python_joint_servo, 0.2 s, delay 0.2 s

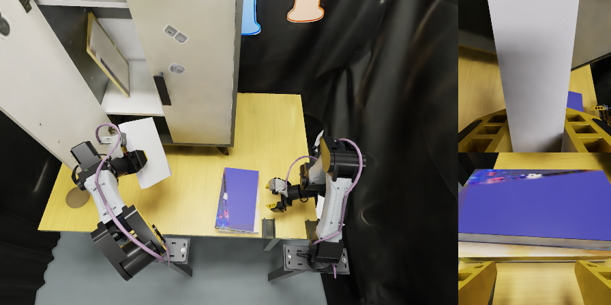R joints -1 135 41 1 -57 -93, 244 -125 95, -2 84 -55, 100 1 -1, 73. L joints 41 68 42 -37 46 15, 269 338 343, 71 -33 -62, 4 -86 50, 29. Camera -130 30 1160, 47 1 -88, 6 -100 2
right.servo_j([-0.017, 2.357, 0.720, 0.015, -0.991, -1.615])
right.gripper.move(0.073)
left.servo_j([0.721, 1.189, 0.729, -0.638, 0.803, 0.255])
left.gripper.move(0.029)

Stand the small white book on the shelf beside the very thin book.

left.servo_j([0.712, 1.133, 0.861, -0.537, 0.801, 0.216])
left.gripper.move(0.000)
